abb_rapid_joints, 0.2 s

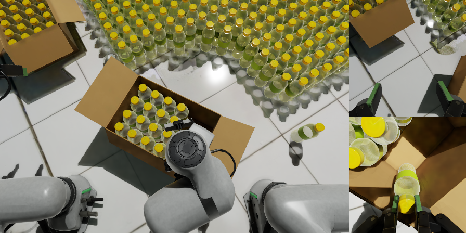R joints 4 -67 65 -156 57 101 13, 112 -65 189, 0 -2 -100, 27 -96 2, 30. L joints 6 -62 7 -161 1 125 10, 343 445 370, 44 -2 -90, 3 -100 4, 90. Camera 57 -47 925, 28 3 -96, 2 -100 -3
T_ROB_R: MoveAbsJ [4.1,-66.5,64.6,-155.8,56.6,101.2,12.9], vmax, fine, tool0;
T_ROB_R: g_MoveTo 29.8;
T_ROB_L: MoveAbsJ [5.7,-61.7,7.2,-161.1,0.7,125.2,9.9], vmax, fine, tool0;
T_ROB_L: g_MoveTo 90.3;

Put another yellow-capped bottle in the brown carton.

T_ROB_R: MoveAbsJ [5.0,-65.8,66.6,-157.9,59.5,104.0,10.7], vmax, fine, tool0;
T_ROB_R: g_MoveTo 0.2;
